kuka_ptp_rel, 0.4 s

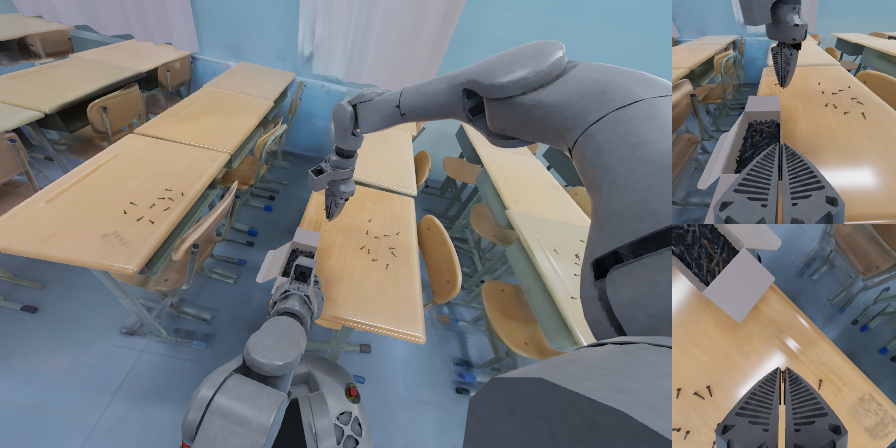R joints 50 -28 -133 -68 31 -8 59, 592 -216 42, 0 1 -100, 94 33 0, 5. L joints 82 1 44 -138 16 58 10, 380 -103 55, 73 -34 -60, -43 -90 0, 2. Base. Head -18 48. Camera 54 8 613, 63 -29 -72, -26 -95 17

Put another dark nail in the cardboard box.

R: PTP_REL {A1 0.15, A2 -0.06, A3 -0.06, A4 0.05, A5 0.17, A6 -0.18, A7 0.14}
R: GRIP(0.0)
L: GRIP(0.0)
